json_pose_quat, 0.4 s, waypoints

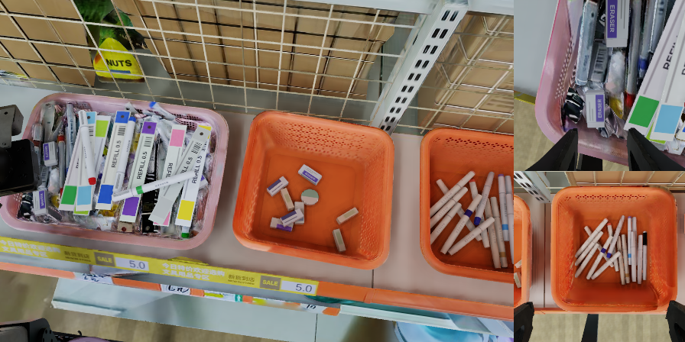R 272 -353 298, 46 1 -89, 1 -100 -1, 90. L 245 372 155, 14 5 -99, 35 -94 0, 33. Camera 53 -14 803, 37 5 -93, 13 -99 0
{"right": {"position": [0.272, -0.353, 0.298], "rotation": [0.005, -0.972, -0.005, -0.236], "gripper": 0.090}, "left": {"position": [0.245, 0.372, 0.155], "rotation": [0.013, -0.982, -0.175, -0.072], "gripper": 0.033}}

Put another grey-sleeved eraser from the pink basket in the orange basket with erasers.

{"left": {"position": [0.238, 0.375, 0.126], "rotation": [0.009, -0.982, -0.183, -0.054], "gripper": 0.029}}
